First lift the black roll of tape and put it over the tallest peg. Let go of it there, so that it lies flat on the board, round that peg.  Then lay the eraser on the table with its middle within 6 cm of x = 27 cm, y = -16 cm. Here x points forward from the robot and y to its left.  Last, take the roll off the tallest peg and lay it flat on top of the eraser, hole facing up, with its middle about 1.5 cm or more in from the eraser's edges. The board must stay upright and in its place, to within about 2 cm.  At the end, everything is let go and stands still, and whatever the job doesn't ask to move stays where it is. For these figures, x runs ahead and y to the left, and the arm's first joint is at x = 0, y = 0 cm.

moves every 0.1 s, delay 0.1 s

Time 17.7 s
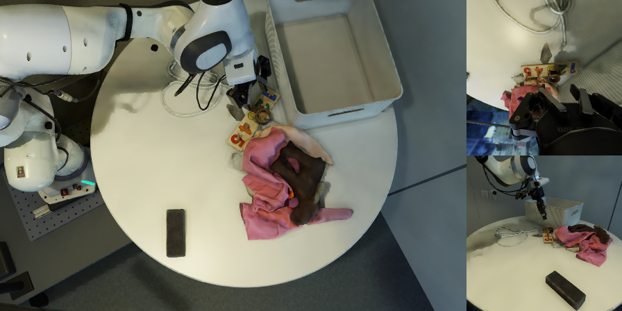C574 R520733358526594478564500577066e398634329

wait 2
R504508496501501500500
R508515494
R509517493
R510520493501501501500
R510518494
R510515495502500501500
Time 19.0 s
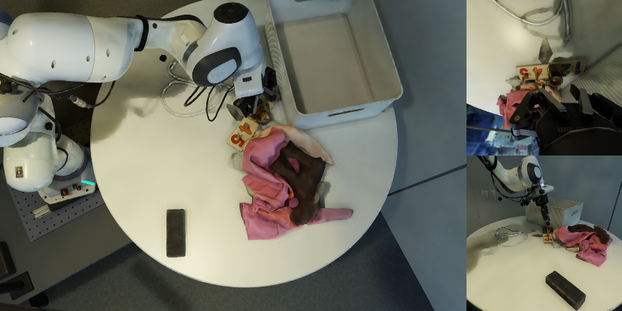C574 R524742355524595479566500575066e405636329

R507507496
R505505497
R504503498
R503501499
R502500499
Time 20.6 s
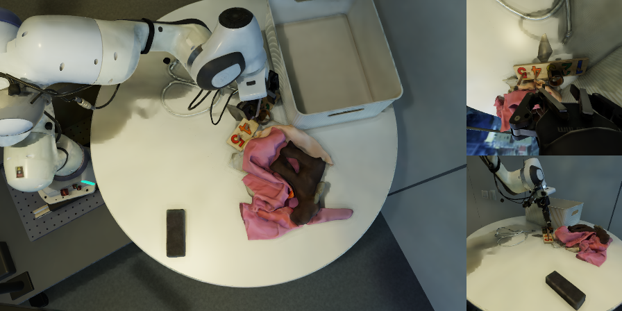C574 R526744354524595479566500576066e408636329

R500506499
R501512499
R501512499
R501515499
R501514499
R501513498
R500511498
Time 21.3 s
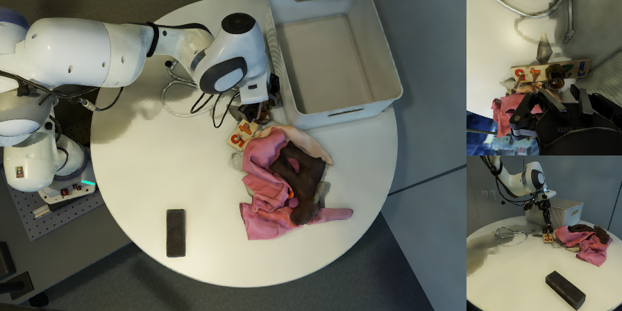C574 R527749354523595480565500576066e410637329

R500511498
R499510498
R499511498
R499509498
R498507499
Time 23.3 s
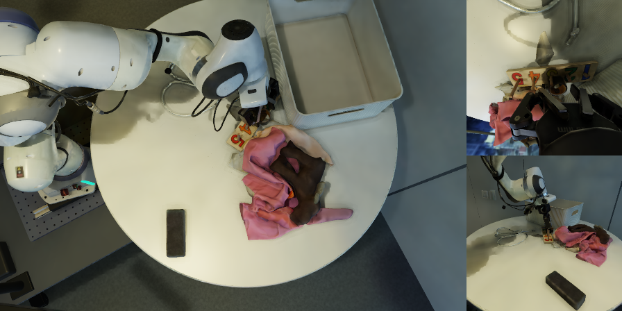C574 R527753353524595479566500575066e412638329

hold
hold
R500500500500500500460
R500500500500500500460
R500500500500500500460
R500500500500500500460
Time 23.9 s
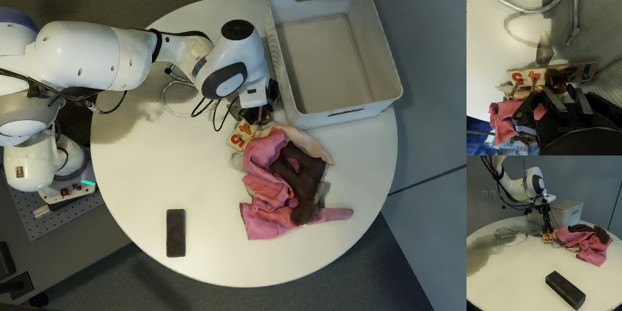C574 R527753353524595479566500575048e412638329

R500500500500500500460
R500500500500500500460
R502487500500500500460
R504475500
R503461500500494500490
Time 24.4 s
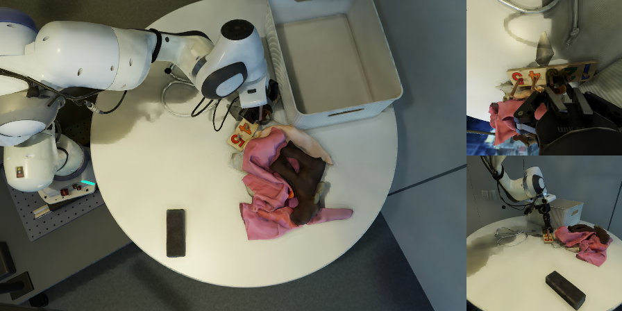C574 R527753353524595479566500575044e411638329

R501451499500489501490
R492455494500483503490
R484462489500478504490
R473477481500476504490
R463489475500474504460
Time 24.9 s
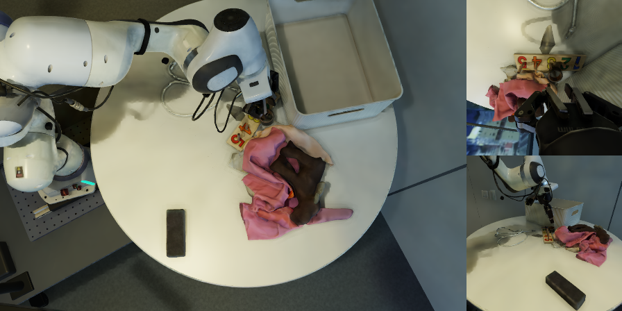C574 R528738352529594483552499585037e403635328

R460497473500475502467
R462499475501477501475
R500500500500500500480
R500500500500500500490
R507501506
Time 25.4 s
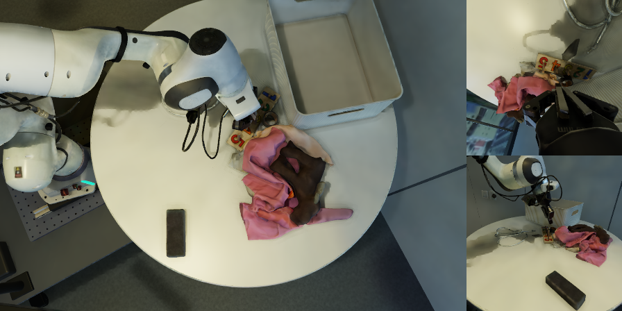C574 R518736344530595488533501594001e391632325

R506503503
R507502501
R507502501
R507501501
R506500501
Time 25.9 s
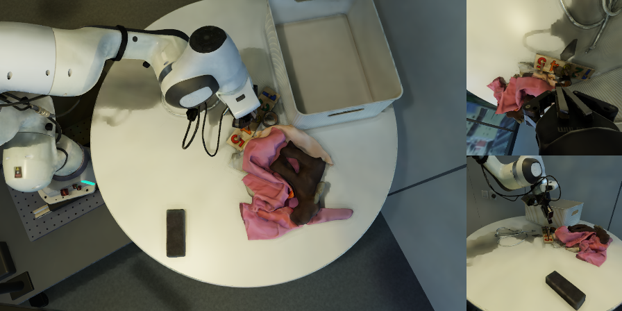C574 R518736345530595488533501594001e391632325

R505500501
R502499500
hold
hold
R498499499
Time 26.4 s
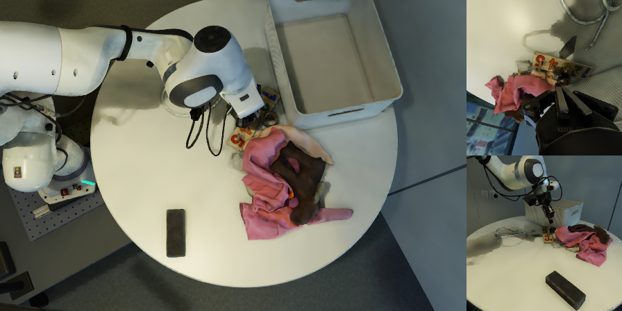C574 R520737345530595488533501594001e393633326

R498500499
R501502501503507503514
R505504502506514506500
R509506505509519508500
R513508508512521509495
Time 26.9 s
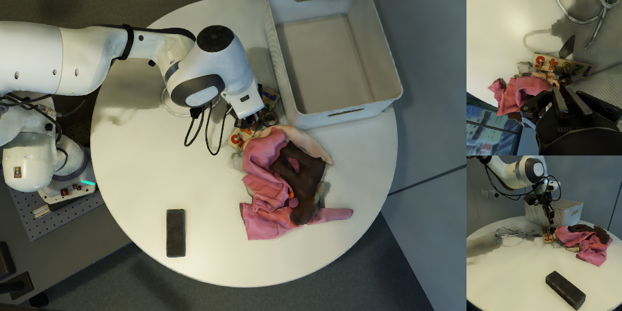C574 R520737345526596488542500591015e396633326

R516510509513522510500
R516511509513523510500
R516511509513523510508
R516511509513523510508
R514511509513523510509
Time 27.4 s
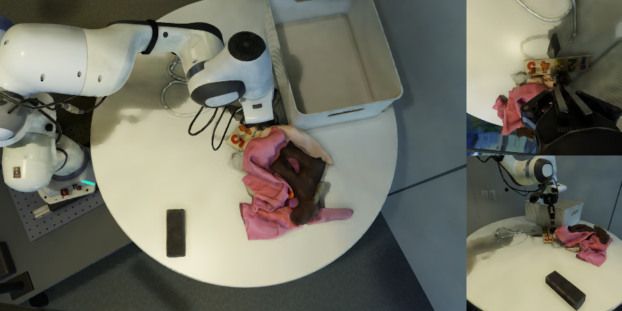C574 R524740346515599495564494576014e404635326

R512511508513524510500
R510511507513523510507
R508511506512521509500
R506509505510517508500
R504508505510515507500
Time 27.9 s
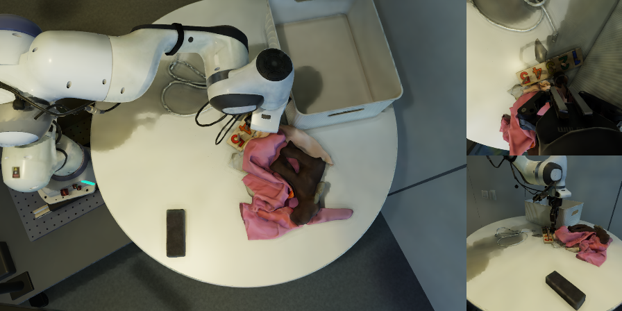C574 R528744348504600506583493555025e413638326

R502508505510515507500
R502508505510515506500
R502506504507512505500
R502503504505507503500
R502501505504504502500
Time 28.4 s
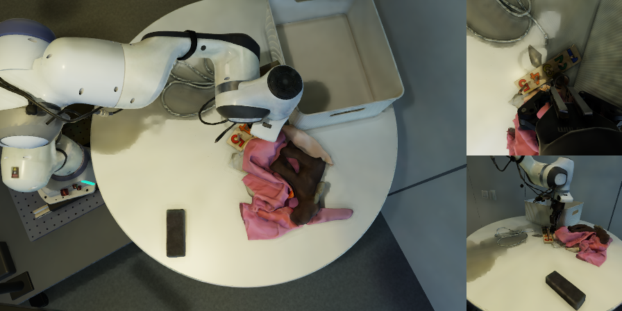C574 R528747348499599513592495540025e417640325

R501499505504502502500
R501498505503502501500
R501498504503502501500
R501499503
R501499502
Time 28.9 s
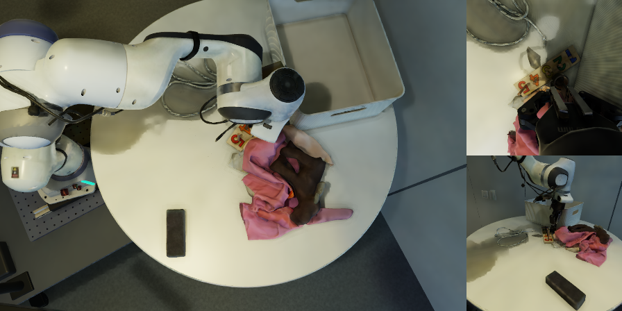C574 R529747349498599516593496537025e417641325

hold
hold
hold
hold
hold
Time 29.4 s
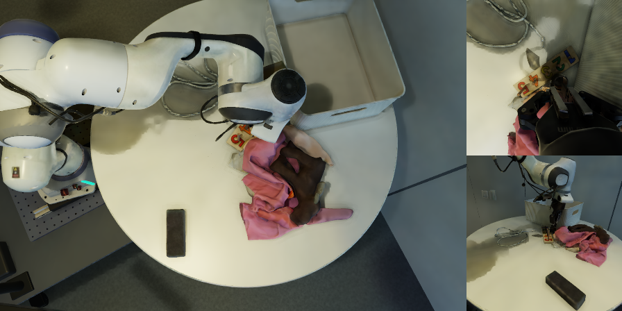C574 R529747349498599517593496536025e418641325

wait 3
R498502502500499500507
R496504505500499500507
R496508505
R496511505
R496512503
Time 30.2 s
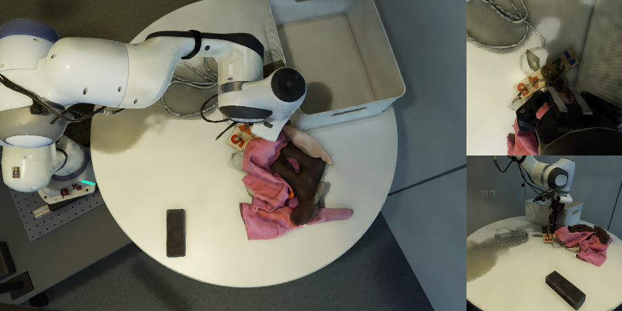C574 R529748350497599516593496537032e418641325

R497512501
R497512500
R497512500
R498510500
R498510500
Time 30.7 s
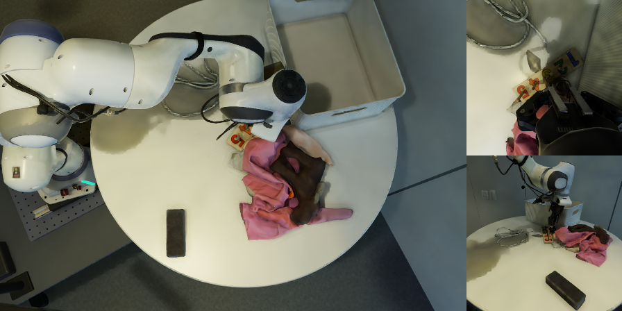C574 R528751351495599516593498537032e420642326

R498510500
R498508500
R498506500
R499504500500500497500
R499503500500500497500
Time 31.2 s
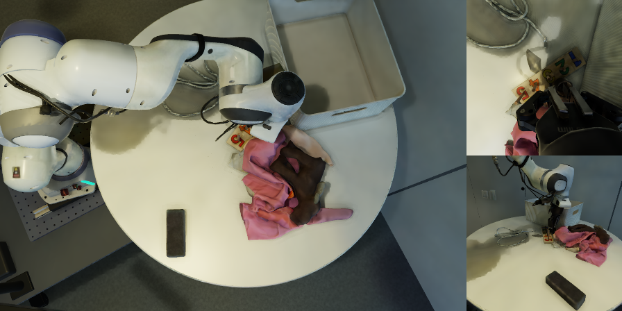C574 R527753351496599516593498537032e420642326

R498502500
R497501500
R497498500
R497497500
R498497500
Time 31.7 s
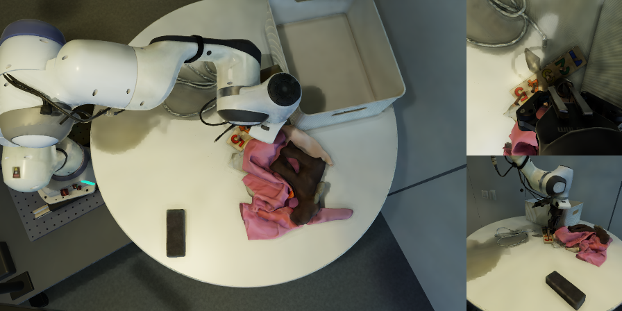C574 R527754351498599516593496537032e420642326

R499497500
hold
hold
hold
hold
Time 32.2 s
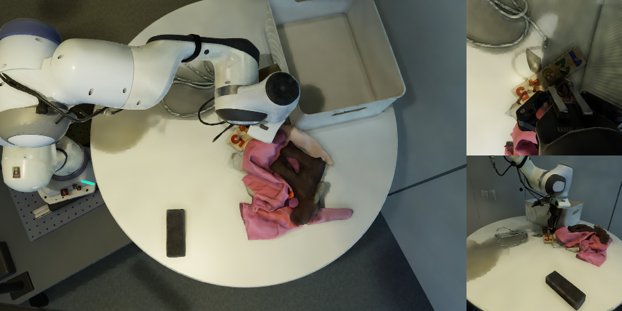C574 R527753351498599516593496537032e419641326

hold
R500501501500500500469
R500501501500500500469
R500501500500500500473
R501500500500500500483
R501500500500500500493
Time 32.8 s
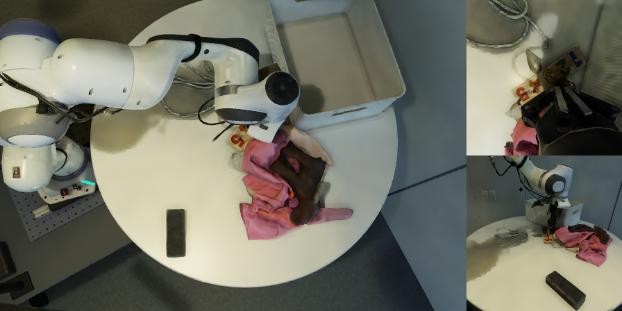C574 R527753351498599516593496537006e418641326

R501500500500500500494
R498490498500500500494
R496480497500500500494
R491466495500498500494
R486455493499496500494
R483452491497489500494
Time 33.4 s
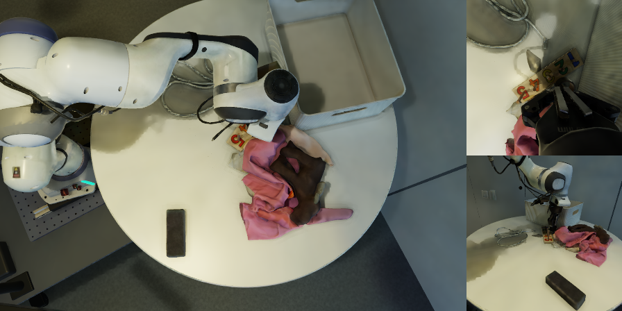C574 R527749351499599516592494538006e416640326

R482453489496483500494
R479464483494478500494
R477474477492476499494
R473486471491475499494
R468495466491475499494
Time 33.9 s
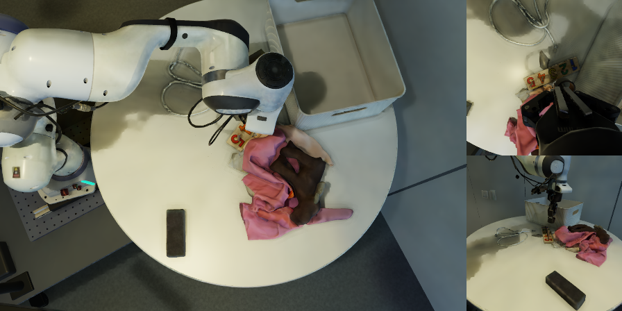C574 R521735348500599512580493560006e406636325

R465499465491477500494
R467499466492479500494
R471498470493482499494
R479497477494488499494
R483497480495490499494
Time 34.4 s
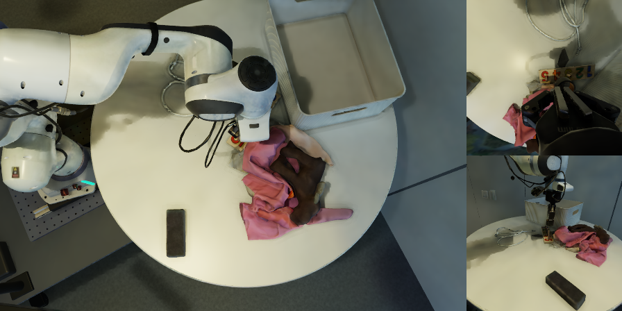C574 R512735340498600506563496577006e399634324

R487498481495491499494
R489499481495492498494
R490499481495492498494
R491499482496493498494
R492498483496493498494
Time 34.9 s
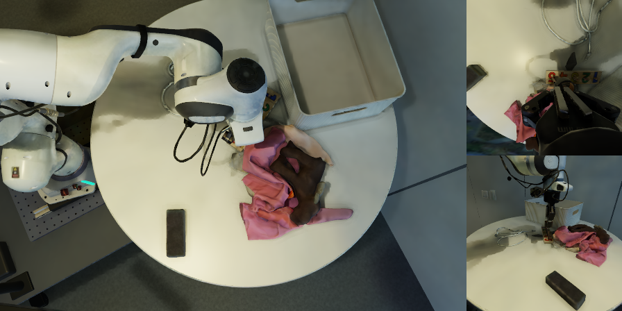C574 R508735337498600504555498583006e395633324

R493498483496493498494
R495498484496495498494
R497498487496497498494
R498498488496498498494
R500498489497498498494
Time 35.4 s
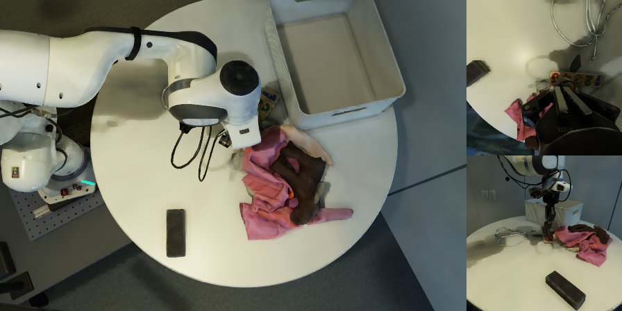C574 R506735335499600503550498586006e392632323

R500498490497499499494
R501498490497499499494
R501498492
R500499495
R500499498
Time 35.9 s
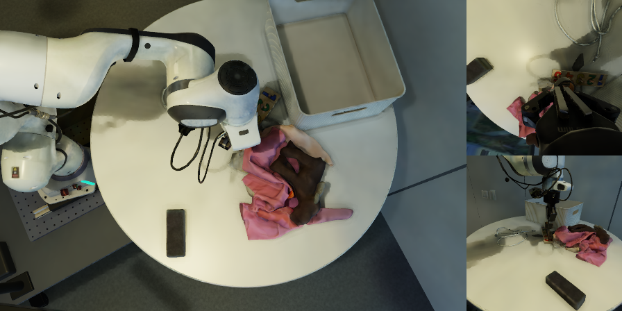C574 R506735332500600500549500587006e391632323

hold
hold
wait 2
R500509500
R500517498
R500528498
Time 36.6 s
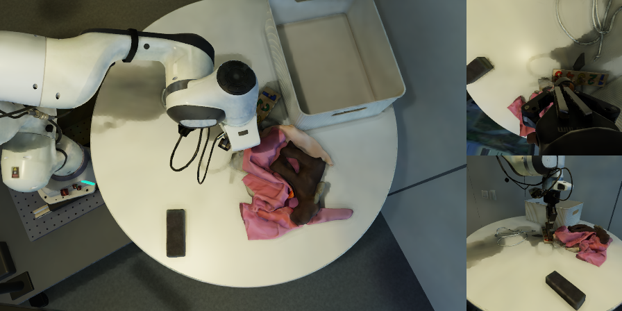C574 R505735332500600500549500587006e391632323

R501533498
R502531499
R503528499
R504523500
R504519500
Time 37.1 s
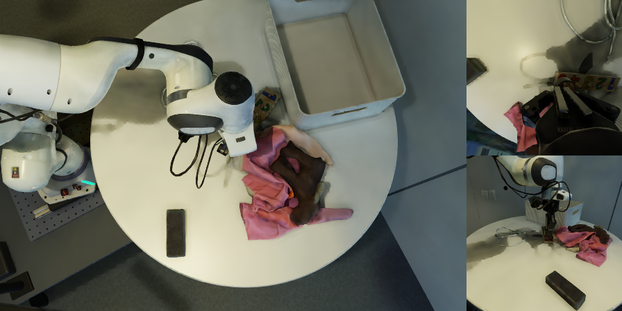C574 R504745331501600500549500587006e394633323

R504516500
R504514500
R504514499
R504514499
R503514499
